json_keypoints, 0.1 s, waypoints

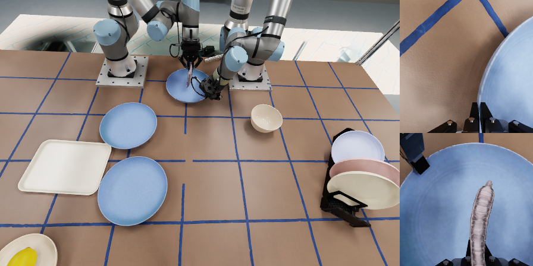R 76 19 75, 39 0 -92, 0 -100 0, 6. L 204 105 37, -24 -27 -93, -62 -70 36, 4. Camera 813 17 707, -50 6 -87, 2 100 6
{"right": {"points": [29.1, 19.1, 185.5, 75.7, 32.2, 74.9, 75.8, 6.1, 74.9]}, "left": {"points": [233.6, 137.1, 149.4, 197.0, 96.5, 41.9, 211.9, 113.5, 33.1]}}

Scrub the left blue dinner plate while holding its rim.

{"right": {"points": [40.6, -13.1, 239.1, 87.5, -2.6, 128.7, 87.6, -22.9, 128.7]}, "left": {"points": [243.5, 167.4, 199.0, 198.9, 117.5, 96.2, 230.5, 153.4, 77.8]}}
